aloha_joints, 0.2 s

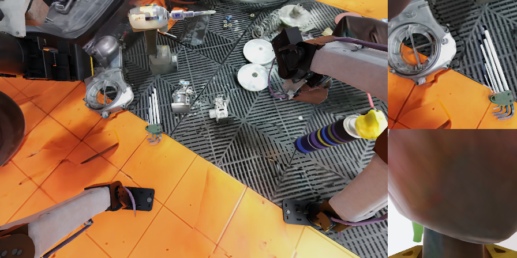R joints 18 121 91 -49 65 -114, 450 -321 128, 35 -84 -41, 87 46 -19, 37. L joints 12 77 100 -83 5 11, 279 357 311, 49 2 -87, 1 -100 -1, 94. Camera 78 61 563, 31 6 -95, 7 -100 -3
[0.216, 1.353, 1.738, -1.453, 0.089, 0.186, 1.00, 0.316, 2.112, 1.580, -0.856, 1.136, -1.984, 0.39]

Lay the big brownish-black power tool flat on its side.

[0.216, 1.353, 1.738, -1.453, 0.089, 0.186, 1.00, 0.355, 2.068, 1.660, -1.010, 1.193, -1.986, 0.01]
